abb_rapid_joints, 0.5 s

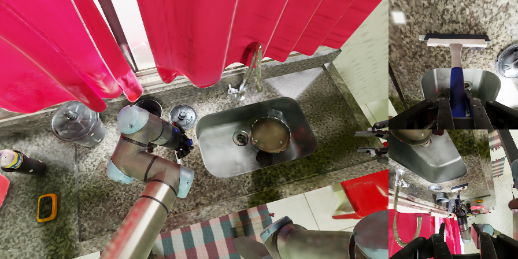R joints 15 -85 90 -36 -54 -158, 354 -512 356, 39 82 -41, -89 45 5, 45. L joints 54 -70 100 -136 -114 50, 531 -58 157, -4 -46 -88, 100 0 -5, 26. Camera 289 -16 919, 36 -9 -93, -25 -97 0
T_ROB_R: MoveAbsJ [14.6,-85.4,90.3,-35.8,-54.0,-157.6], vmax, fine, tool0;
T_ROB_R: g_MoveTo 44.8;
T_ROB_L: MoveAbsJ [53.6,-70.0,100.2,-135.9,-113.9,50.0], vmax, fine, tool0;
T_ROB_L: g_MoveTo 26.4;

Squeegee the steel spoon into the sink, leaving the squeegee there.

T_ROB_R: g_MoveTo 44.7;
T_ROB_L: MoveAbsJ [51.3,-68.0,98.0,-137.0,-113.7,47.5], vmax, fine, tool0;
T_ROB_L: g_MoveTo 0.0;
